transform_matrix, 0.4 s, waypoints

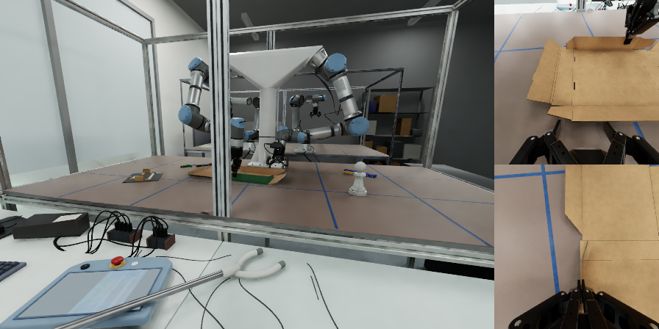R 546 -99 39, -8 -9 -99, -99 16 7, 4. L 312 116 19, 49 -8 -87, -15 -99 0, 88. Camera 1688 256 341, -95 -23 -20, -24 97 0
right matrix: -0.149 -0.985 -0.083 0.546 -0.983 0.156 -0.092 -0.099 0.104 0.068 -0.992 0.039; gripper: 0.004
left matrix: 0.856 -0.155 0.493 0.312 -0.133 -0.988 -0.080 0.116 0.499 0.003 -0.866 0.019; gripper: 0.088

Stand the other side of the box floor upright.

right matrix: -0.148 -0.985 -0.084 0.546 -0.983 0.156 -0.092 -0.099 0.104 0.069 -0.992 0.040; gripper: 0.000
left matrix: 0.883 -0.250 0.397 0.327 -0.229 -0.968 -0.099 0.110 0.409 -0.003 -0.913 0.032
